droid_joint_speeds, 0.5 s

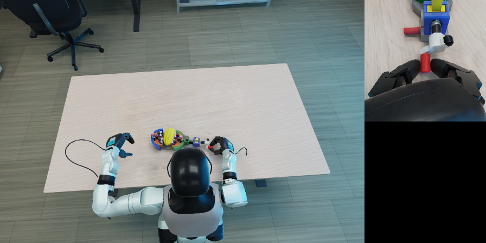R joints -16 -5 -11 10 -44 11 15, 296 -130 30, 13 73 -67, 98 -18 -1, 14, tips -10 72 124, -9 93 122, -47 42 56. L joints 3 77 16 -12 -8 16 -22, 261 272 174, -3 -49 -87, 100 -7 0, 47, tips 13 52 127, 14 108 132, 46 40 54. Camera -112 27 1105, 47 -1 -88, -5 -100 -2

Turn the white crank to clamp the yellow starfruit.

[0.06, 0.03, 0.02, -0.22, -0.04, 0.12, 0.11, 1.00, 0.000, 0.000, 0.000, 0.000, 0.000, 0.000, 0.000, 0.000, 0.000, 0.00, 0.00, 0.00, 0.00, 0.00, 0.00, 0.00, 0.44, 0.000, 0.000, 0.000, 0.000, 0.000, 0.000, 0.000, 0.000, 0.000]
